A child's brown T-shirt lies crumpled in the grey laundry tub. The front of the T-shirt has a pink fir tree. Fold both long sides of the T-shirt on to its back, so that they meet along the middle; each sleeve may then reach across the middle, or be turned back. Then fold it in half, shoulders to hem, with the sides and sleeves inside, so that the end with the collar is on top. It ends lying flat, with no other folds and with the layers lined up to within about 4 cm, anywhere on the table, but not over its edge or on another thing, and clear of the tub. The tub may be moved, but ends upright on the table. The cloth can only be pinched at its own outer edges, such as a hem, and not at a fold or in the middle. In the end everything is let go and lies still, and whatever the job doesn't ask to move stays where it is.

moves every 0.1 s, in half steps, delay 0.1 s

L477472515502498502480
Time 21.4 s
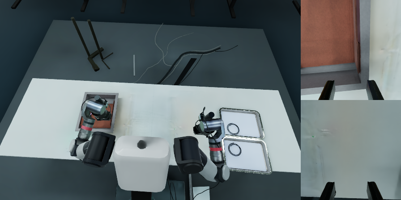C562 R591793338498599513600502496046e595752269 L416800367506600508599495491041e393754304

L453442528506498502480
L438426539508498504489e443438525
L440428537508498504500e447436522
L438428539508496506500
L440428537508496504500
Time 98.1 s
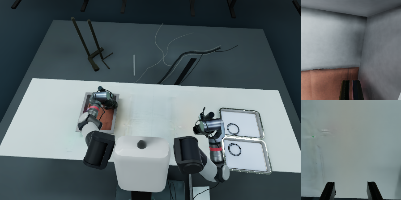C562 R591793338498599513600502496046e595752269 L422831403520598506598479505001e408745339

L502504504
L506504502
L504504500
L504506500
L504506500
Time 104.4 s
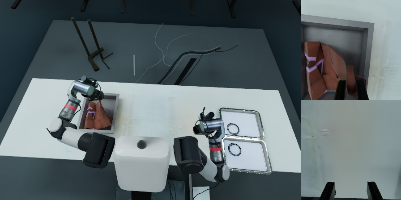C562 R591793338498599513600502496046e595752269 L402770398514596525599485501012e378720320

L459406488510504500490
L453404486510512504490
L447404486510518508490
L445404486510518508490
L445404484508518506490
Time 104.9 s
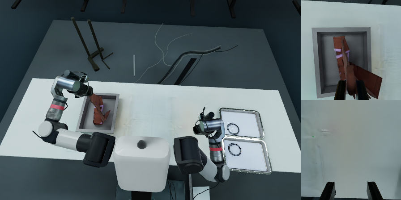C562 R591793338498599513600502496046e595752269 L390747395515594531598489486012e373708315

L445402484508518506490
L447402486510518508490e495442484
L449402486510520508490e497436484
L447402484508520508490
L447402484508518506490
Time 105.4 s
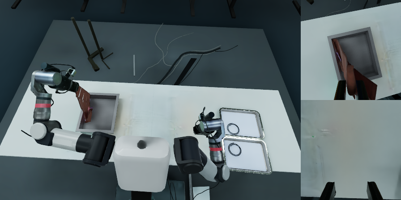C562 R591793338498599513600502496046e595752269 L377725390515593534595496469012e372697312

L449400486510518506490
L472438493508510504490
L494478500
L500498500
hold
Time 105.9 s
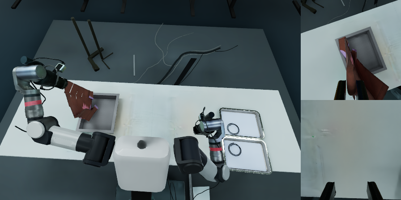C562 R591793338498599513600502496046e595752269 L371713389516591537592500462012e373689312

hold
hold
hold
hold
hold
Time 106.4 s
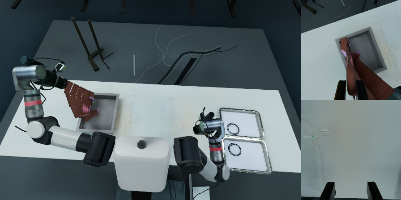C562 R591793338498599513600502496046e595752269 L371713389516591537592500461012e373689312

hold
hold
hold
hold
hold
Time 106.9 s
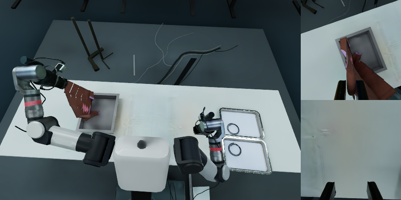C562 R591793338498599513600502496046e595752269 L371713389515591538592500461012e373689312

hold
hold
hold
hold
hold
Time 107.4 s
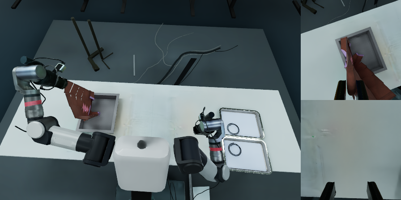C562 R591793338498599513600502496046e595752269 L371713389515591538592500461012e373689312

hold
L504506504e500502502
L517526511498498498490e498512504
L535554522496494494490e498528508
L557580531494494492490e499542514
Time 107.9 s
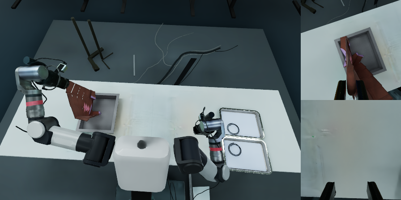C562 R591793338498599513600502496046e595752269 L374718391516592537593498464012e373693313

L588596536494496490490e501554520
L622608537493498486490e505564528
L657612529491502482490e512568534
L691610515491508478490e518568541
L718598496493514476490e526568545
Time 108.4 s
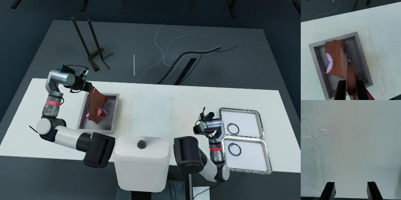C562 R591793338498599513600502496046e595752269 L409745399528591531592482466012e376708320

L735582469491518472490e532564547
L736560443491522472490e538556548
L721542420489524472490e540548546
L696526407489524474490e540540540
L658514407489520478490e536532534
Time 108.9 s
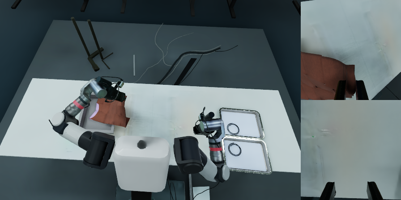C562 R591793338498599513600502496046e595752269 L465760384554583515578458454012e383721331

L615504421491516484490e529522527
L566500449496512490490e517512515
L525500479498506496490e506504506
L506500496
hold
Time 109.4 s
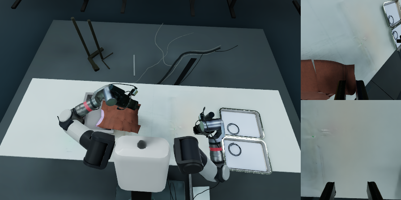C562 R591793338498599513600502496046e595752269 L481760373561579507571450450012e388725335

hold
hold
hold
L508506502498498498490e504506502
L528518509494498492490e514518507
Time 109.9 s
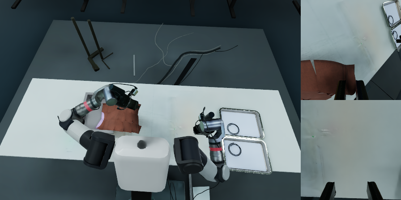C562 R591793338498599513600502496046e595752269 L481760373561579507571450451012e390727336

L557536517491496482490e531536515
L585558522487494477490e549552518
L607582515485494477490e567564521
L626600504485496479490e585568522
L641616486485498481490e599568520
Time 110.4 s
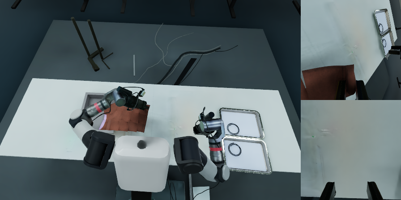C562 R591793338498599513600502496046e595752269 L508780377576566501561431462012e406740340

L649628465489502486490e611566513
L648632443496506492490e618558505
L643626424502510494490e618548497
L630616410510514498490e616538489
L612600407516516499490e607530483
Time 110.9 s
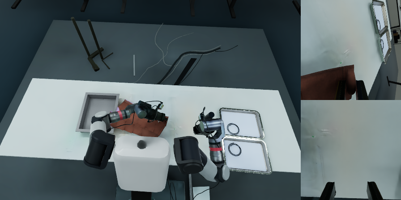C562 R591793338498599513600502496046e595752269 L544812360579561497553428456012e433752340

L596578412518516499490e595520480
L573560427518516499490e579512480
L554538444514514499490e557506483
L531522469508506500490e534502490
L512506489e512500495
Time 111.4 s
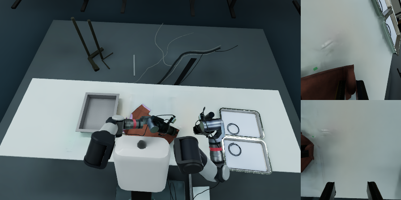C562 R591793338498599513600502496046e595752269 L558823346580560495548433444012e449756337

L500502500
hold
hold
hold
hold
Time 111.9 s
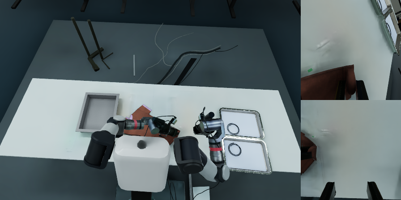C562 R591793338498599513600502496046e595752269 L558823346580560496548433443012e450756336

hold
L500498500500500500515
L500496500500500500515
L498488500500500500511
L498480500
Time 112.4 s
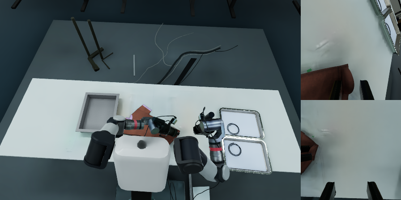C562 R591793338498599513600502496046e595752269 L558822346580560496548433443025e448755337

L500448500
L500420500
L500444504
L500482504
hold
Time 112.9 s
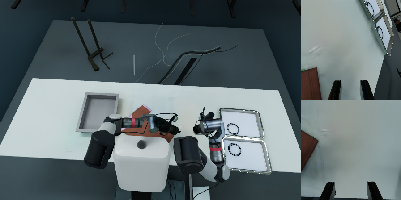C562 R591793338498599513600502496046e595752269 L558811346580560496548433443025e445755339

hold
hold
L492502506502502502500e496498504
L473510519504502506500e482492511
L444518539507500512500e467486520
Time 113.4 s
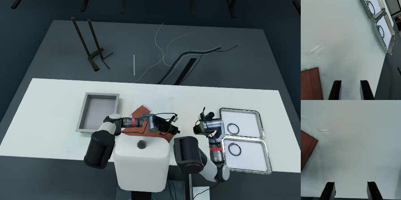C562 R591793338498599513600502496046e595752269 L556812347579561496548434442025e442753340

L412526554509502520500e449478526
L385528567511504526500e435468531
L361524578513504529500e423456531
L341516581514502533500e413446530
L324506582512502536500e407436526
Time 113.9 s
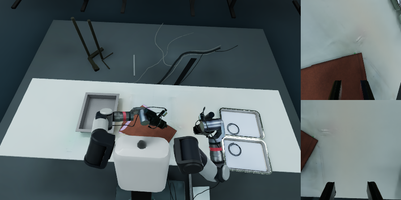C562 R591793338498599513600502496046e595752269 L525818364562578501560454435025e426744346

L309492577512504538500e403424518
L299476571510504540500e402416508
L298462557508502538500e404410498
L302450543504500536500e407406486
L307440525502500536500e415406474
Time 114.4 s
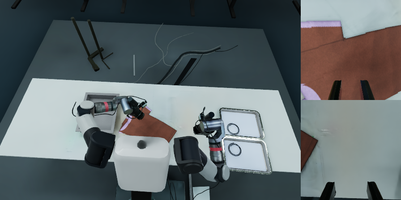C562 R591793338498599513600502496046e595752269 L469810380529596505569483430025e401722346

L318432510500500534500e422410463
L334430495497500530500e432414455
L353430485497498524500e442420451
L375434476495496520500e450430448
L397442471495496518500e462442452
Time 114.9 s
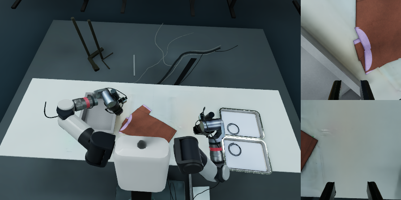C562 R591793338498599513600502496046e595752269 L431793377506600502572497431025e385703336

L421452472497498514500e472454459
L445464476496498508500e480466467
L469480485e489482480
L488492495e496494492
hold
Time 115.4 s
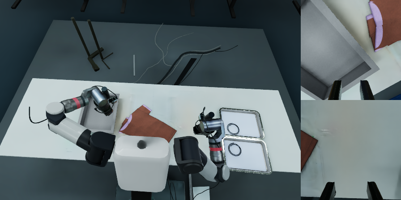C562 R591793338498599513600502496046e595752270 L421786373500600500573500432025e380695330

hold
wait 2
R496504504e498502504
R487516515500498506500e493510512
R471532531501496512500e485520527
R452546546499492516500e478530543
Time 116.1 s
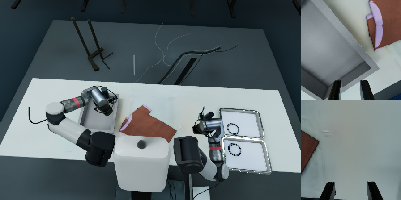C562 R589796341495599513600506498046e593754273 L421786373500600500573500432025e380695329

R433556559499488518500e471534559
R413564570497482520500e463536570
R393570577497476520500e456536582
R375570580497472520500e446532591
R359566576497466516500e438526597
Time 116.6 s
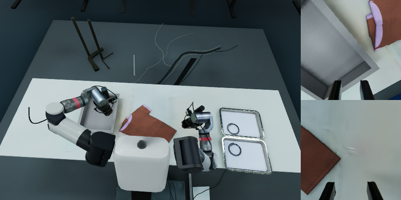C562 R562815360475597506595524518046e581762293 L421786373500600500573500432025e380695329

R349560573496460510500e432516601
R345552565498456504500e427506603
R348544555500452500500e424496599
R358536546502450494500e422486596
R374528542505450488500e422476588
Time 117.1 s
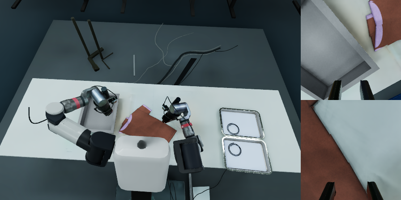C562 R525827375475597495580524555046e564762316 L421786373500600500573500432025e380695329

R394520537507450482500e423470578
R417514534509454480500e427466567
R435508533511458479500e434466555
R455504530511464479500e444468543
R469498527511470481500e453470532
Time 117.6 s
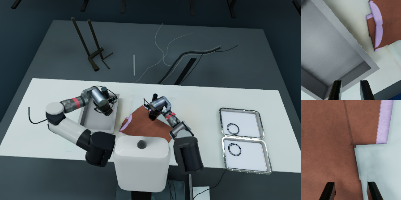C562 R508830383494600497557506582046e548756331 L421786373500600500573500432025e380695329

R481496523509478486500e467478524
R489496515506488490500e479486513
R496498506502496496500e490494506
hold
hold
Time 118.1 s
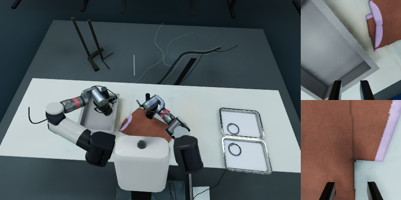C562 R506830385500600500551500586046e543752334 L421786373500600500573500432025e380695329

hold
hold
R500502500500500500480
R500504500500500500480
R500506500500500500489
R498506500
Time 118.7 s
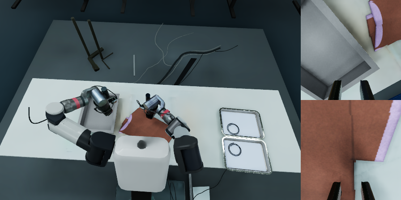C562 R506831385500600500551500586027e543752335 L421786373500600500573500432025e380695329

R498504500e506490510
R498504500e509488512
R506504504
R502504502
R500504502
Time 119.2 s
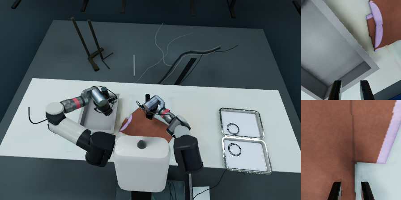C562 R506832386500600500551500586027e544751336 L421786373500600500573500432025e380695329

R498504500
R498506498
R498506500e504490510
R498506498e505488512
R504502504
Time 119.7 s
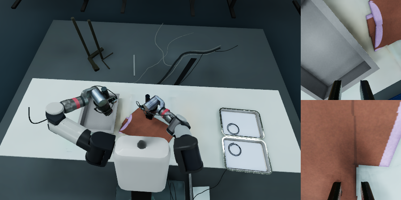C562 R506833385500600500551500586027e544750337 L421786373500600500573500432025e380695329

R502504502
R502504502
R498504500
R498504498
R496504498
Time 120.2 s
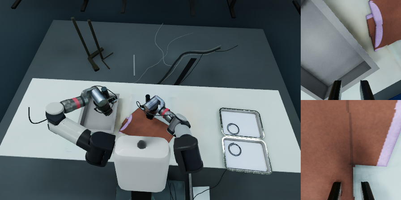C562 R506834386500600500551500586027e544749337 L421786373500600500573500432025e380695329

R496506500
R500500500
hold
hold
hold
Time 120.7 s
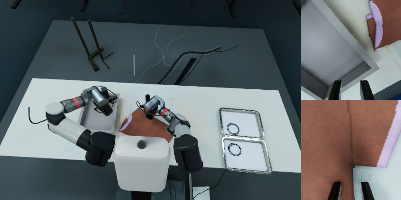C562 R506834386500600500551500586027e544749337 L421786373500600500573500432025e380695329

hold
R500502500500500498474
R500502500500500498474
R502502500500500500486
R500502498500500500489
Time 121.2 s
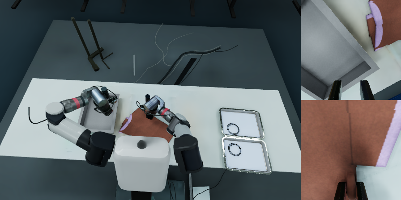C562 R506834386500600500551500586012e544749337 L421786373500600500573500432025e380695329

R500502498500500500489
R500502498500500500489
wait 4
R494460494498502500490
R487420489498506500490
R484400493502506502490
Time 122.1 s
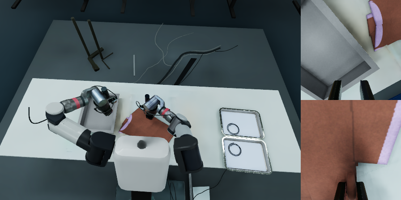C562 R505826384501600499553501585012e546749338 L421786373500600500573500432025e380695329

R488402493502506500490
R479402485502516500490
R469400479502524502490e515470523
R465402476502526502490e511464528
R473402479504524500490
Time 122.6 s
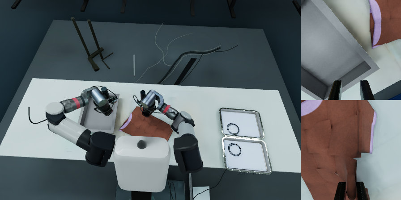C562 R499802378501600498567501574012e551744342 L421786373500600500573500432025e380695329

R467402475502524500490
R465402474502526502490
R459410472502522502490e498428542
R467418473504518500490
R465422472504516500490
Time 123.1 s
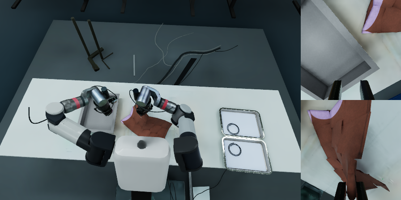C562 R491780370500600499582500557012e548732349 L421786373500600500573500432025e380695329

R463424468502516500490
R465424470502518500490
R465422470502518500490
R463422468502518500490e471422515
R461424468504518500490
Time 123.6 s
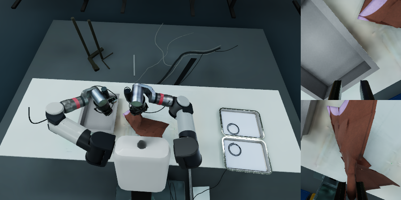C562 R480759360501600499592500539012e543716354 L421786373500600500573500432025e380695329

R477454483504508500490
R492484494e494480502
hold
R500496502
R498496502
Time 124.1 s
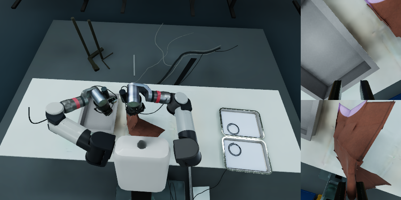C562 R479756358501600499593500537012e540710355 L421786373500600500573500432025e380695329

R498496502
hold
hold
hold
hold
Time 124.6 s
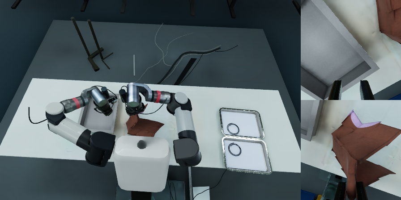C562 R478755359501600500593500537012e540709355 L421786373500600500573500432025e380695329

hold
hold
hold
hold
hold
